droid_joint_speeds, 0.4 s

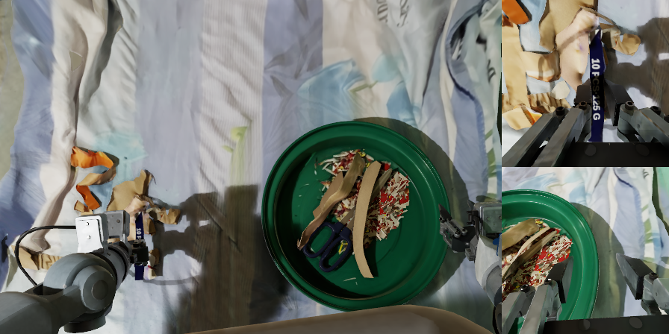R joints -103 62 35 97 29 -12 -2, 311 -383 110, 71 0 -70, 0 -100 0, 52. L joints 45 -38 44 -96 -88 13 -36, 326 195 48, 36 -14 -92, -6 -99 13, 15. Camera 103 12 1201, 29 -4 -96, -12 -99 0

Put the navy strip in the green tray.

[0.00, 0.00, 0.00, 0.00, 0.00, 0.00, 0.00, 0.49, 0.00, 0.04, -0.09, -0.27, -0.08, 0.09, -0.23, 1.00]
